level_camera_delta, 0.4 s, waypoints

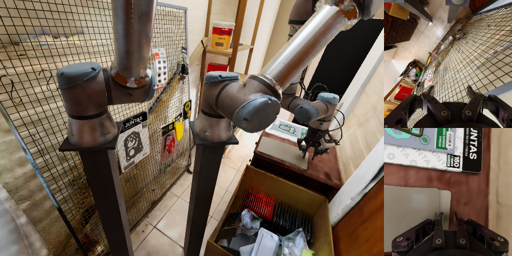R 638 540 684, 12 99 -7, 87 -14 -48, 32. L -316 -54 898, -12 86 49, -98 -3 -19, 87. Camera 563, 5 53 85, 100 -9 0

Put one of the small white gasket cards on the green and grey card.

R487501506500500500501 L500500500500500500501
